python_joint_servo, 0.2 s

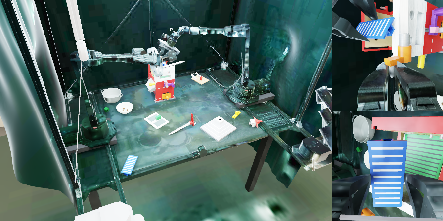R joints -33 9 -7 17 53 49, 242 -1 265, 12 58 -80, 7 -81 -58, 45. L joints -2 -4 14 56 65 -15, 144 69 288, 74 -35 -58, -63 -7 -77, 7. Camera -1021 484 936, 73 -30 -62, -38 -93 0
right.servo_j([-0.584, 0.159, -0.115, 0.293, 0.919, 0.862])
right.gripper.move(0.045)
left.servo_j([-0.027, -0.065, 0.247, 0.977, 1.139, -0.255])
left.gripper.move(0.007)

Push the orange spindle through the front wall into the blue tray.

right.servo_j([-0.595, 0.168, -0.145, 0.304, 0.900, 0.842])
right.gripper.move(0.000)
left.servo_j([-0.006, -0.075, 0.230, 0.983, 1.103, -0.210])
left.gripper.move(0.000)
